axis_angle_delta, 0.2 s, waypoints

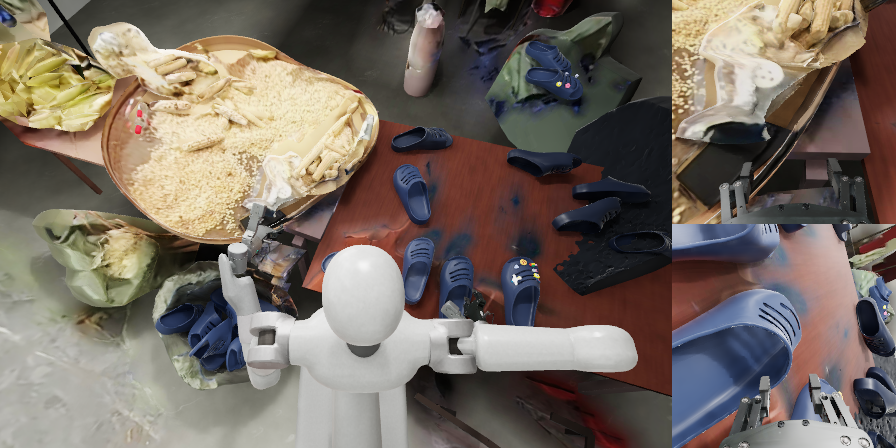R 227 -409 127, 86 -7 -50, 43 -43 79, 37. L 462 317 203, 78 -22 -58, -27 -96 0, 70. Camera -155 39 1390, 47 3 -88, 3 -100 -2

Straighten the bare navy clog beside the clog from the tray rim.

right position: 0.2 0.2 0.2; rotation: 0.05 -0.96 0.29 0.6; gripper: 3.8
